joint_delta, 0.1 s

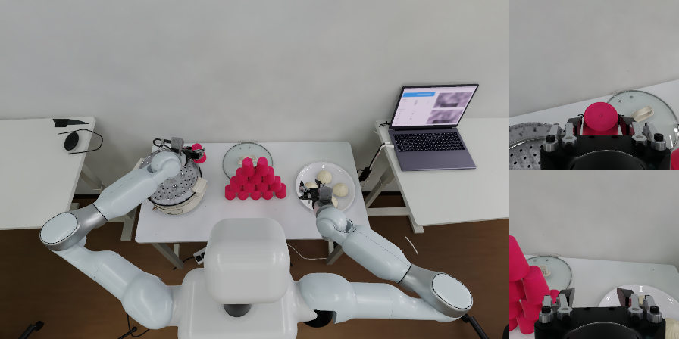R joints -7 -3 -33 138 107 -18 45, 474 -285 348, 82 6 -57, 7 -100 0, 61. L joints -40 -33 72 -103 -119 33 -35, 646 186 365, 70 -21 -69, -28 -96 1, 47. Camera -93 -48 1414, 51 -1 -86, -3 -100 -1

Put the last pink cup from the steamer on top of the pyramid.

R500500500500500500500501 L473452479486467521487489
